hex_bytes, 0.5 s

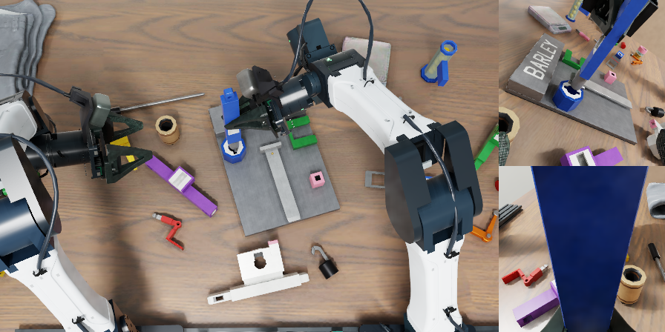R -33 760 345, -92 26 -28, -28 1 96, 16. L -190 784 319, 94 25 23, 33 -50 -80, 90. Camera 925, 0 95 33, 100 0 0

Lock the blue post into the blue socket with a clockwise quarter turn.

79A80982C81C8207F1FFF8008008008008007F6000
